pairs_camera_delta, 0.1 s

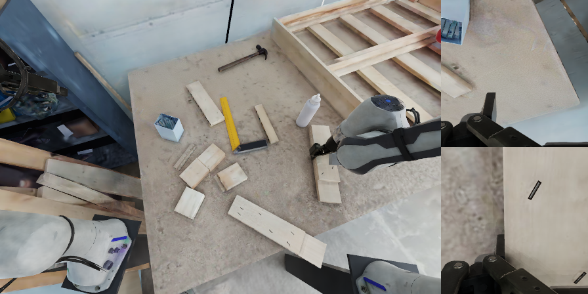R 437 50 716, 7 48 88, -99 -9 12, 77. L -464 -150 460, 13 0 99, -99 -8 13, 88. Camera 684, -7 -48 -88

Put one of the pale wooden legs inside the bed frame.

R: position x=+0 y=+0 z=-4 rotation rx=+0.1 ry=+0.1 rz=+0.1 grip=-40
